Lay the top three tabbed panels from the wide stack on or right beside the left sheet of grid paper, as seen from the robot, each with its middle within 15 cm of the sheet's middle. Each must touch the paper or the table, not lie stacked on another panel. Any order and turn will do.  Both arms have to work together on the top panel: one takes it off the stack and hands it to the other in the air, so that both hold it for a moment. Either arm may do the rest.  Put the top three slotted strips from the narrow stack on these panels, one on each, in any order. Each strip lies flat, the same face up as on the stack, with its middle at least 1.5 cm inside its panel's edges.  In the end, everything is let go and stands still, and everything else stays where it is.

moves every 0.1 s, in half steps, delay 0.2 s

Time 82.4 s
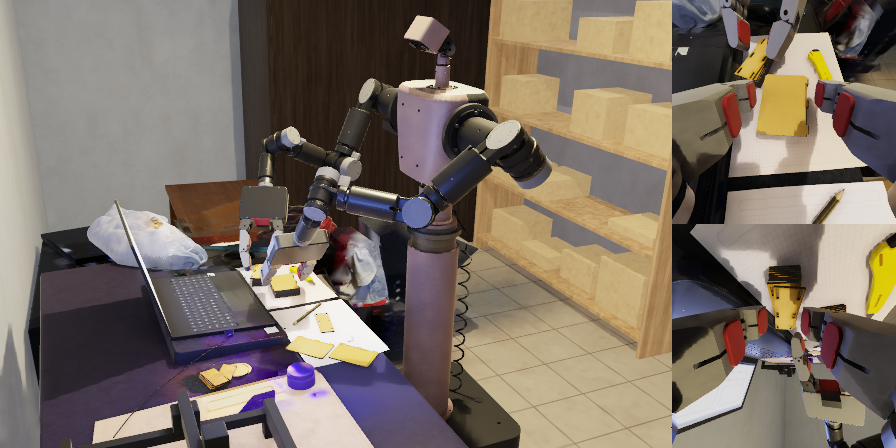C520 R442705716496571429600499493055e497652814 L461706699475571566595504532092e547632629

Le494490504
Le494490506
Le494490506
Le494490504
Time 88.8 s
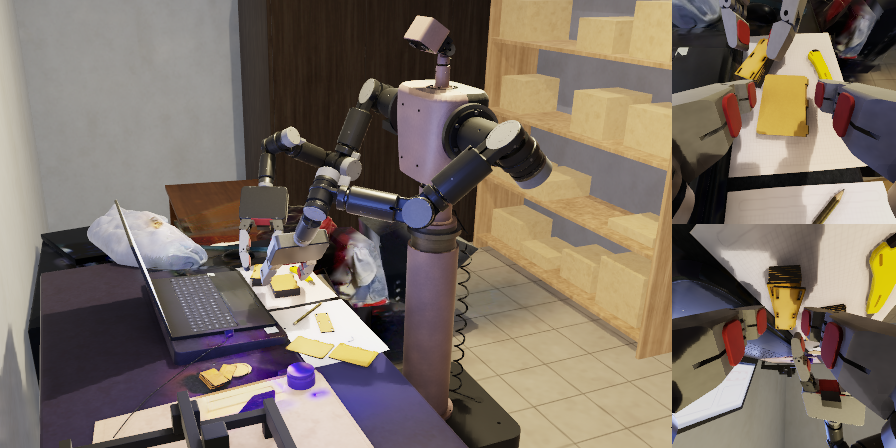C520 R442705716496571429600499493055e497652814 L461706699475571566595504532092e547632629

Le494490504
Le494490504
Le494490506
Le494490506
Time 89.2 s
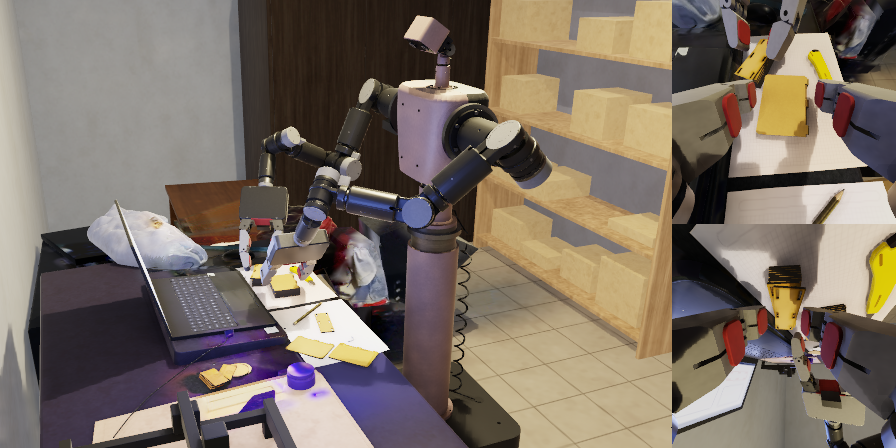C520 R442705716496571429600499493054e497652814 L461706699475571566595504532092e547632629

Le494490504
Le494490504
Le494490504
Le494490504
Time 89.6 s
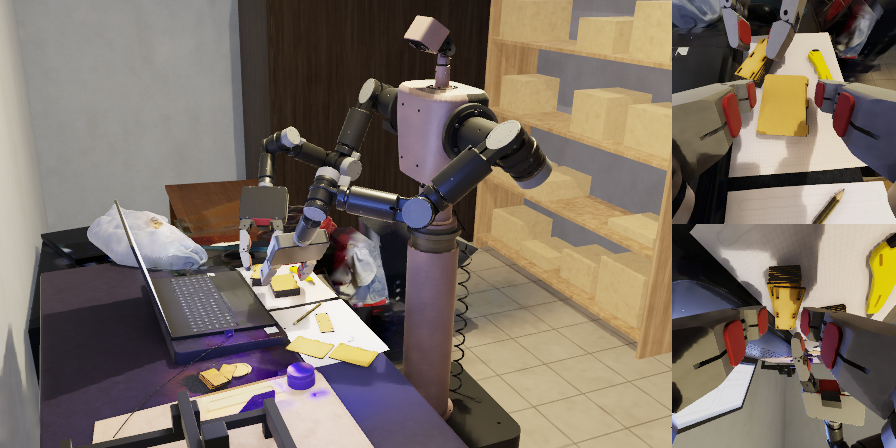C520 R442705716496571429600499493059e497652814 L461706699475571566595504532092e547632629

Le494490506
Le494490506
Le494490504
Le494490504
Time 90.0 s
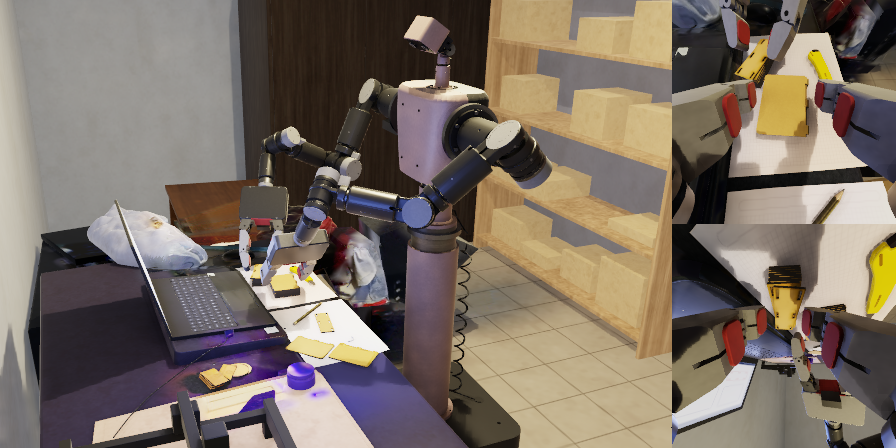C520 R442705716496571429600499493057e497652814 L461706699475571566595504532092e547632629

Le494490504
Le494490504
Le494490506
Le494490506
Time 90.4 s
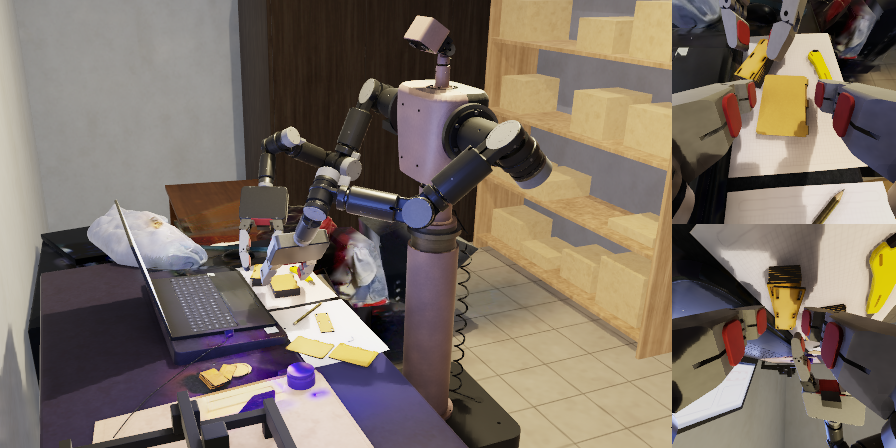C520 R442705716496571429600499493056e497652814 L461706699475571566595504532092e547632629

Le494490504
Le494490504
Le494490504
Le494490506
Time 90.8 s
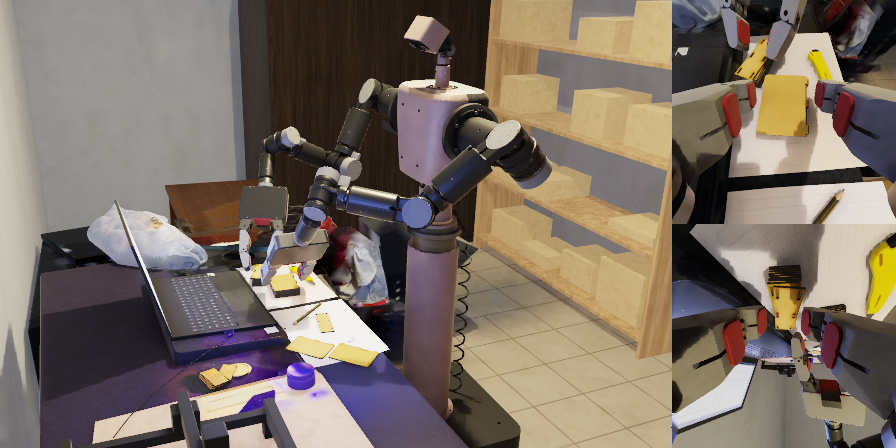C520 R442705716496571429600499493054e497652814 L461706699475571566595504532092e547632629

Le494490506
Le494490504
Le494490504
Le494490504
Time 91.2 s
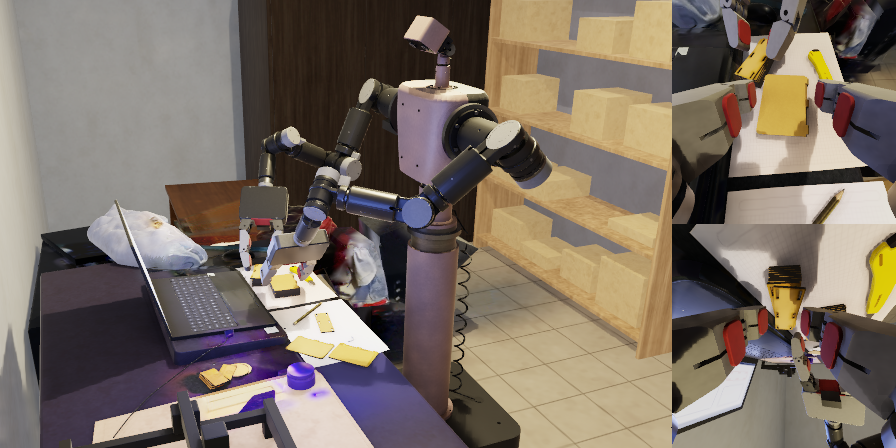C520 R442705716496571429600499493056e497652814 L461706699475571566595504532092e547632629

Le494490504
Le494490506
R500498500500500500505 Le494490506
Le494490504
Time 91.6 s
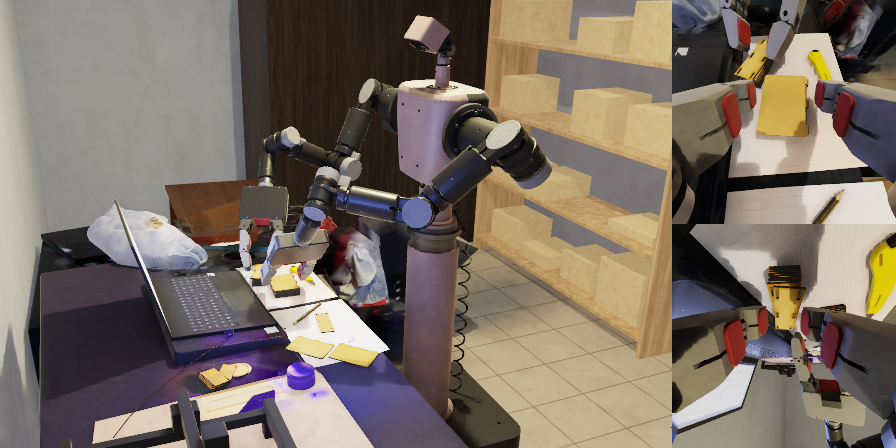C520 R442705716496571429600499493059e497652814 L461706699475571566595504532092e547632629

Le494490504
Le494490506
Le494490504
Le494490504
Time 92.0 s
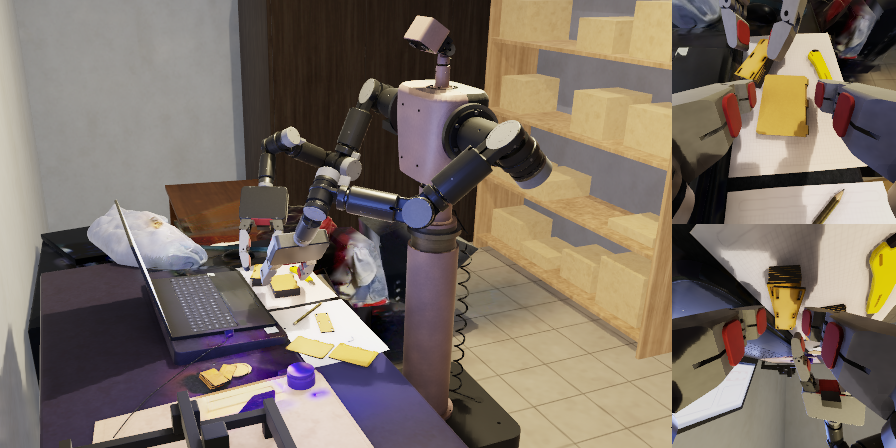C520 R442705716496571429600499493057e497652814 L461706699475571566595504532092e547632629

Le494490506
Le494490504
Le494490504
Le494490506
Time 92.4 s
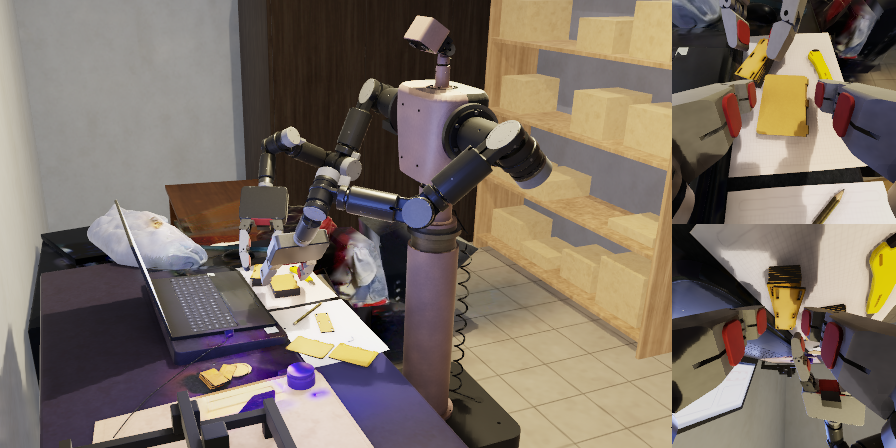C520 R442705716496571429600499493055e497652814 L461706699475571566595504532092e547632629

Le494490504
Le494490504
R500502500500500500477 L501500498501502498476e493488502
R500500500500500500479 L500500500500502500476e493488502
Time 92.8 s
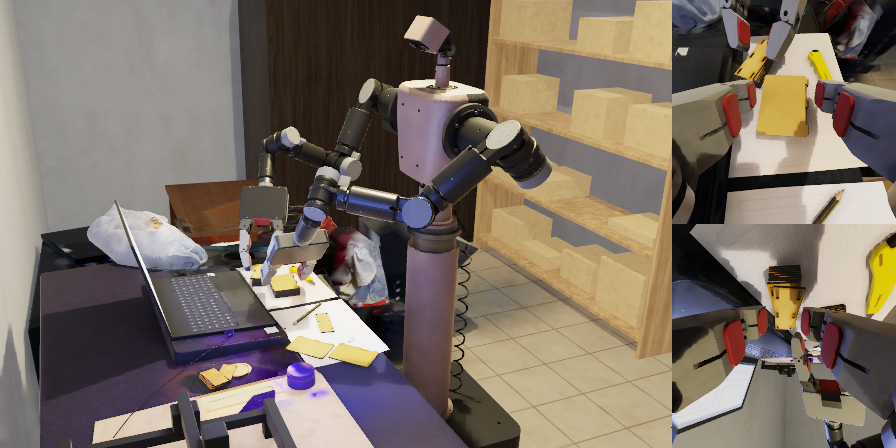C520 R442705716496571429600499493055e497652814 L461706699475571566595504532092e547632629

R500500500500500500506
R500500500500500500507 L501502498500500500508
hold
R500500500500500500506
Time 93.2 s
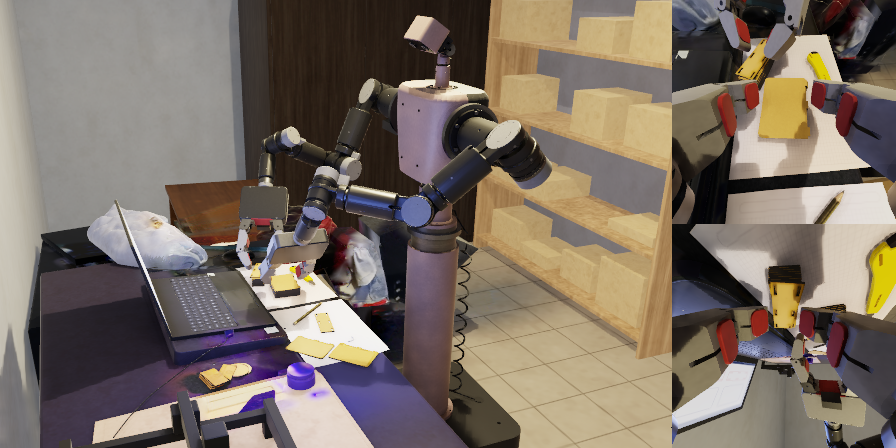C520 R442705716496570429600499493033e497652814 L461705700475571566595504531068e546632629

hold
R500500500500500500505
hold
R500500500500500500505
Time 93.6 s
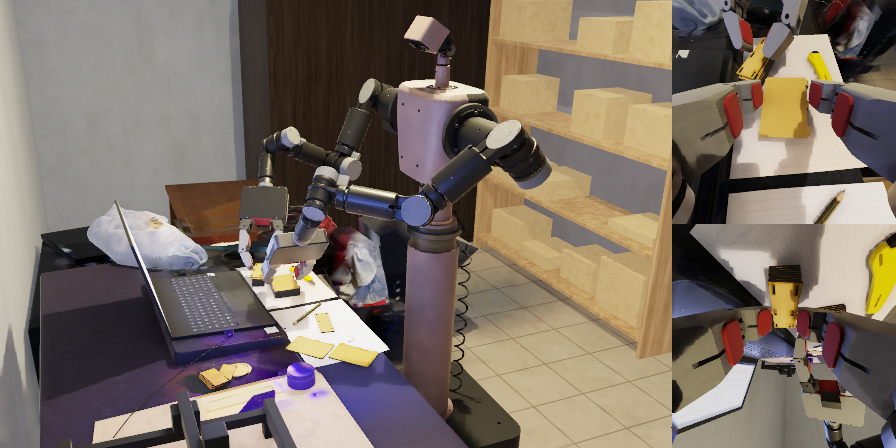C520 R442705716496570429600499493033e497652814 L461705700475571566595504531067e546631629

R500500500500500500505
R500500500500500500505
L500500500
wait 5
L500496500
L500492500
L500490500
L500486500
L500488500
L500492500
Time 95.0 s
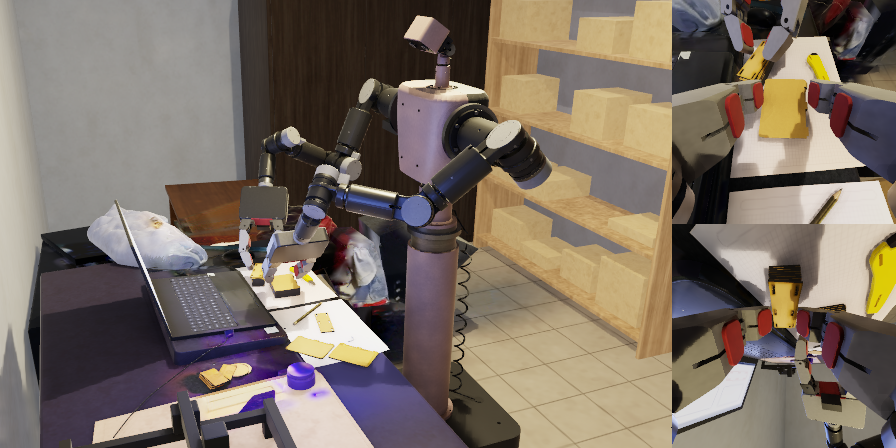C520 R442705716496570429600499493033e497652814 L461703700475571566595503531067e546631629

hold
hold
hold
hold
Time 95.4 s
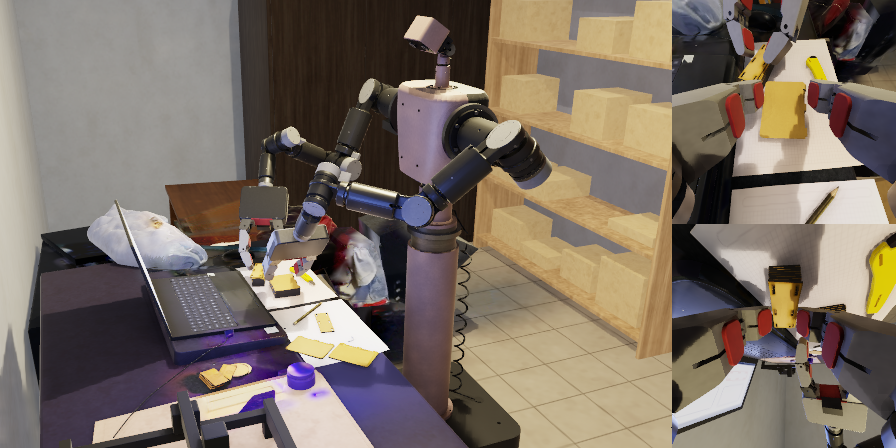C520 R442705716496570429600499493033e497652814 L461702700475571566595504531067e546631628

R500498500 L500500500500500500526
R500496500 L500500500500500500526
R500494500 L498500499501500498507
R500494500 L496500499501498496500
R500494500 L498508499
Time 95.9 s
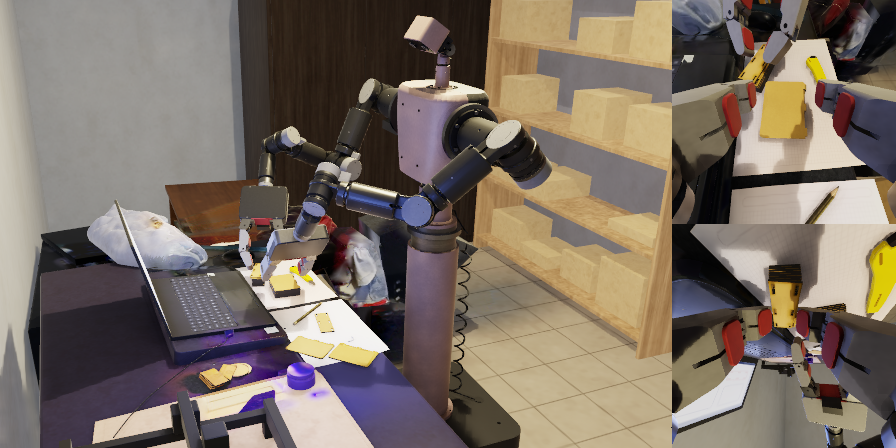C520 R442705716496570429600499493032e497652814 L462703699476571566595503531092e546631629

R500496500 L498514499
L498514499
L500512500
L500506500
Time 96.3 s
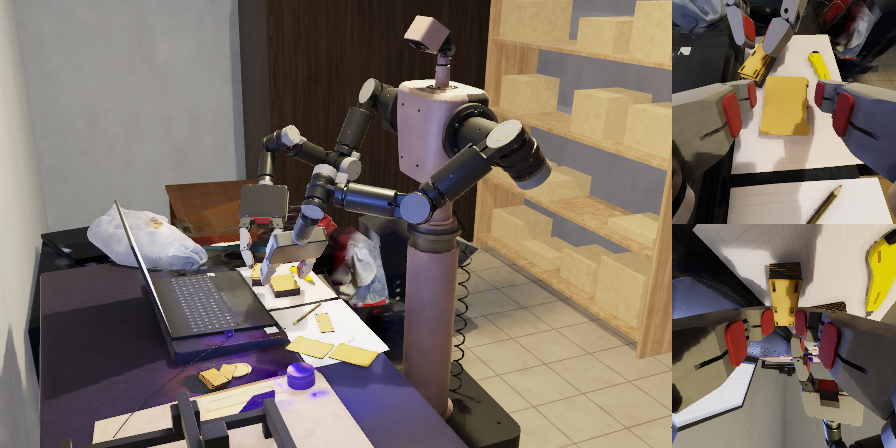C520 R442704716496570429600499493032e497652814 L461705698476571566595502532092e546630629

hold
hold
hold
L500500500500500500488
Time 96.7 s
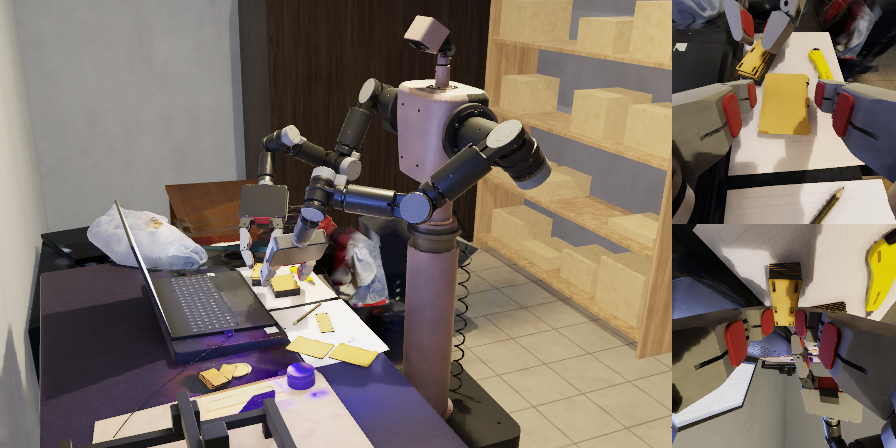C520 R442704716496570429600499493032e497652814 L461706698476571566595502532092e545630629

L500500500500500500488
hold
hold
hold
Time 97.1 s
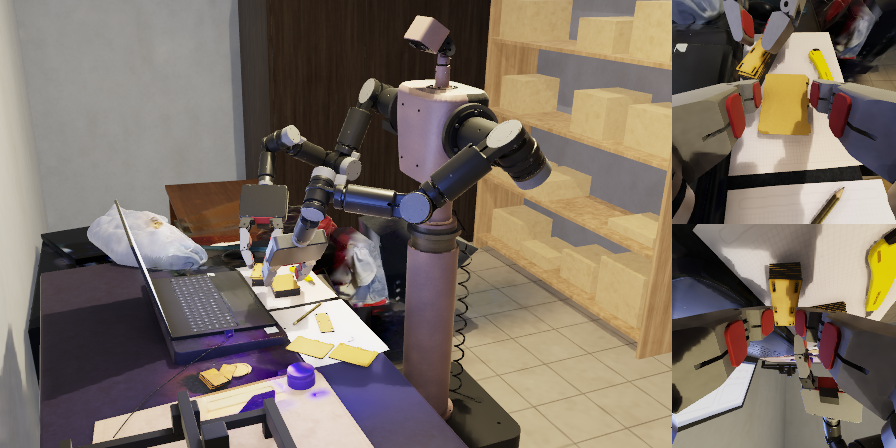C520 R442704716496570429600499493032e497652814 L461706698476571566595502532078e545630629

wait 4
L500500500500500500493
L500500500500500500493
L500500500500500500505
hold
hold
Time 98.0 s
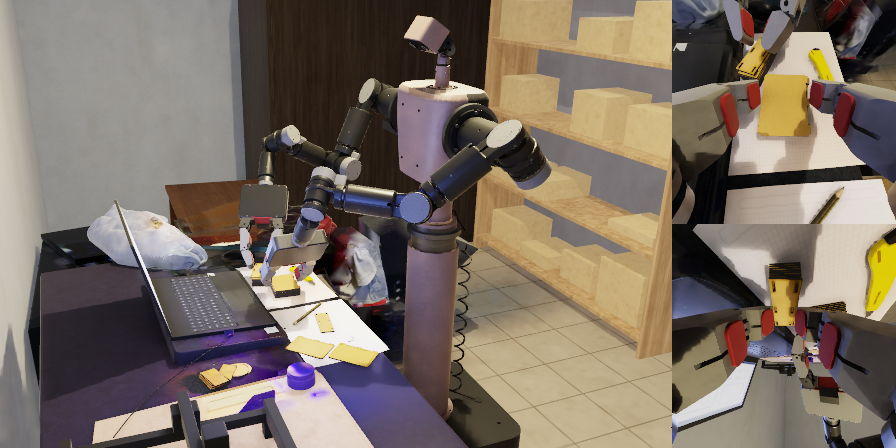C520 R442704716496570429600499493032e497652814 L461706698476571566595502532068e545630629

hold
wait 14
L500496500
L500492500
L500492500
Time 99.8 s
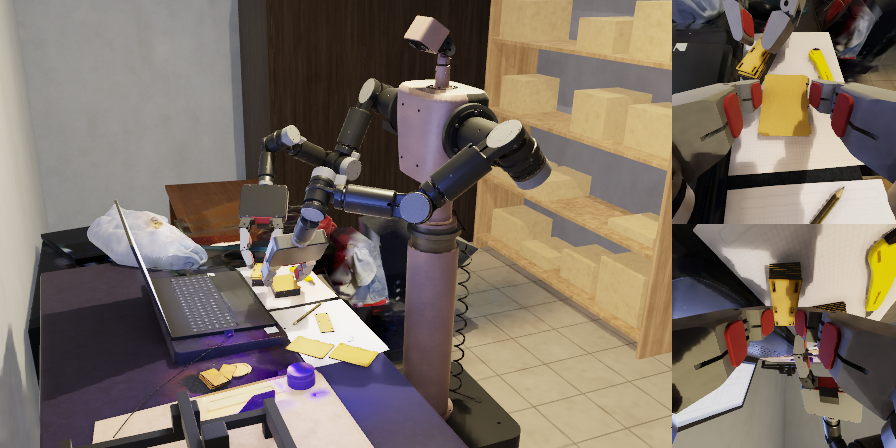C520 R442704716496570429600499493032e497652814 L461706699476571566595502532070e545630629

L500492500
L500496500
hold
hold
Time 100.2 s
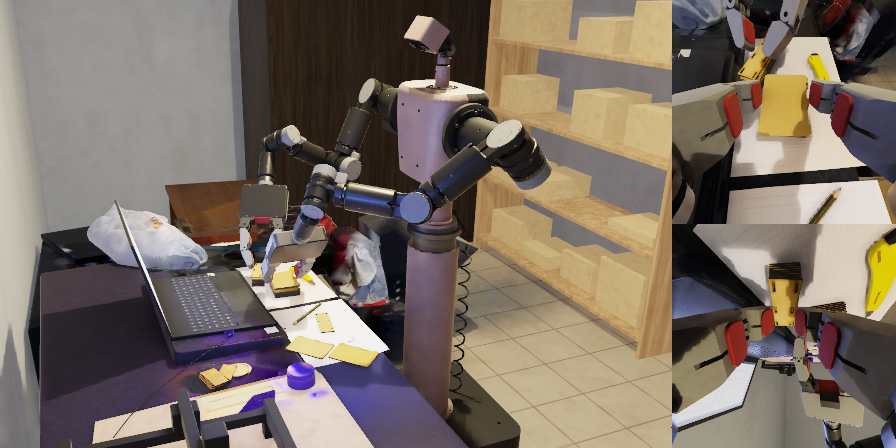C520 R442704716496570429600499493032e497652814 L461704699476571566595502532070e545630629

hold
L500504500
L500506500
L500506500
L500506500
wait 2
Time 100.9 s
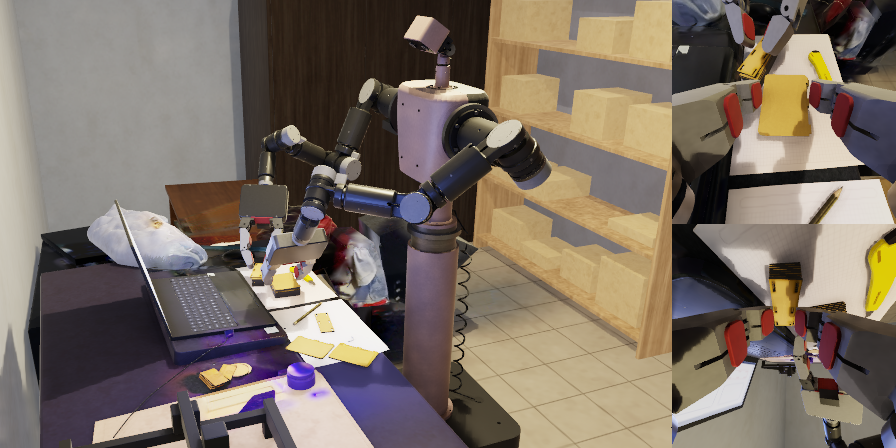C520 R442704716496570429600499493032e497652814 L461706698476571566595502532070e545630629

hold
hold
hold
L500502500
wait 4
